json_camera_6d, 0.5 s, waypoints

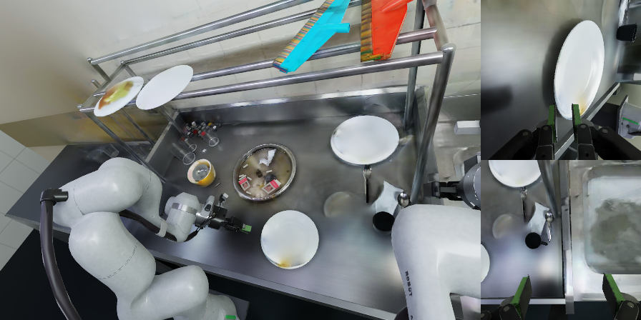R 451 66 495, 48 15 87, 88 -2 -48, 88. L 29 291 1042, 95 30 8, 22 -46 -86, 22. Camera 959, -39 -61 -69
{"right": {"position": [0.451, 0.066, 0.495], "rotation": [0.058, -0.988, 0.142, 0.877, -0.018, -0.481], "gripper": 0.088}, "left": {"position": [0.029, 0.291, 1.042], "rotation": [0.225, -0.833, 0.505, 0.215, -0.462, -0.860], "gripper": 0.022}}

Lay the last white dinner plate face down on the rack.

{"right": {"position": [0.451, 0.066, 0.495], "rotation": [0.058, -0.988, 0.142, 0.877, -0.018, -0.481], "gripper": 0.088}, "left": {"position": [0.081, 0.313, 1.055], "rotation": [0.201, -0.845, 0.495, 0.147, -0.474, -0.868], "gripper": 0.022}}
